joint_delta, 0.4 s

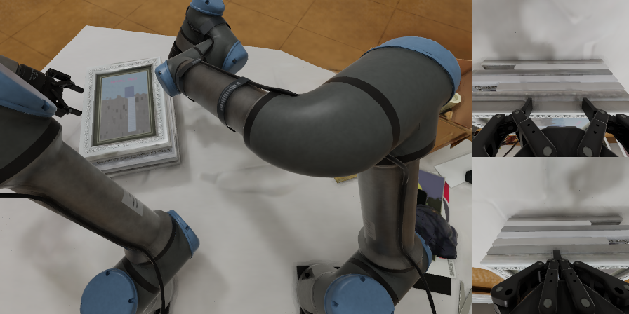R joints -51 -127 -78 -49 119 120, 603 235 155, -11 53 -84, -98 -22 0, 0. L joints -40 -116 -87 -89 64 -48, 545 512 146, 12 -54 -83, 98 22 0, 88. Camera 79 -5 754, 42 1 -91, 2 -100 0

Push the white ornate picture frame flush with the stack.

R494508496492502493540 L508496515483503510499
